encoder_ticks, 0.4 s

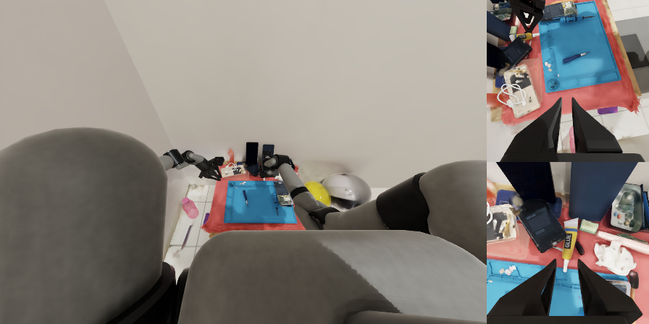R joints -6 -4 -13 -84 18 62 19, 582 -68 50, 46 8 -88, 9 -100 -4, 35. L joints -33 46 -43 -74 4 -15 -69, 501 184 115, -11 -60 -79, -98 19 -1, 16. Torso joints 256. Base. Camera 64 61 667, 71 0 -71, 0 -100 0
1978,2004,1902,1092,2256,2752,2260,35,1668,2573,1554,1206,2097,1882,1260,16,256,0,0,2048

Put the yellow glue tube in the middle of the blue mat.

2013,1923,1949,1100,2161,2736,2240,36,1668,2573,1554,1206,2097,1882,1260,16,256,0,0,2048
